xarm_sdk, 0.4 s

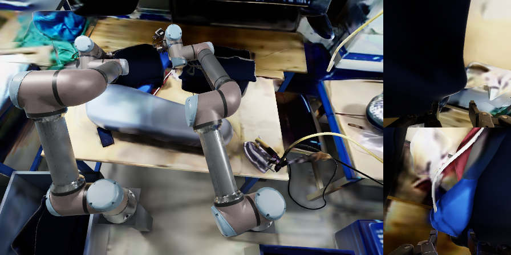R 893 178 122, 52 23 -82, -32 95 7, 46. L 800 535 122, 57 9 -81, -25 97 -7, 46. Camera -182 -9 1041, 51 1 -86, 5 -100 2
right.set_servo_cartesian([893.0, 178.0, 121.8, 175.2, 34.5, -164.2])
right.set_gripper_position(447)
left.set_servo_cartesian([800.1, 534.6, 121.6, -175.0, 35.2, -162.8])
left.set_gripper_position(442)

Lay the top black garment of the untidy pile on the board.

right.set_servo_cartesian([875.5, 227.4, 116.3, 174.7, 34.8, -163.0])
right.set_gripper_position(441)
left.set_servo_cartesian([799.9, 534.7, 121.5, -175.0, 35.1, -162.8])
left.set_gripper_position(441)
